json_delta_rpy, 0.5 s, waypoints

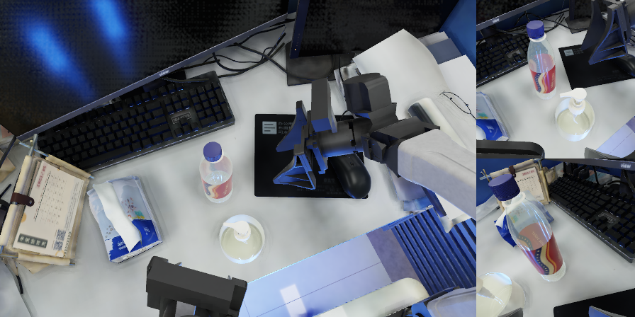R 356 -168 117, 34 84 -42, 84 -47 -26, 74. L 209 35 179, 70 -47 -54, -58 -81 -5, 74. Camera 149 2 754, 36 -14 -92, -36 -93 0

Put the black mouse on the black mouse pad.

{"right": {"position": {"x": 7.6, "y": -59.6, "z": 6.4}, "rotation": {"roll": -16.2, "pitch": 7.5, "yaw": -18.6}}, "left": {"position": {"x": -1.9, "y": -2.6, "z": 10.1}, "rotation": {"roll": -1.8, "pitch": 1.4, "yaw": -1.3}}}
